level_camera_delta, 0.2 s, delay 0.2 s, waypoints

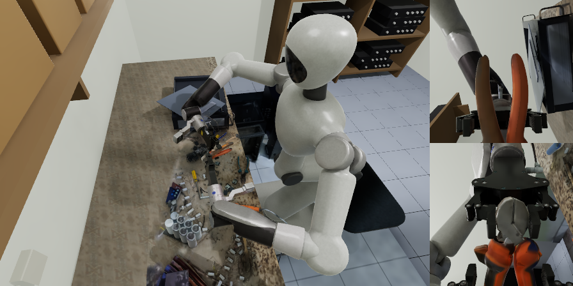R 9 751 611, 48 10 -87, -15 99 3, 69. L -31 749 568, -21 -6 98, -15 99 3, 31. Camera 990, 0 75 66, 100 0 0

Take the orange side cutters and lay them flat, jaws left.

R496500508501500500501 L505501491501500500469
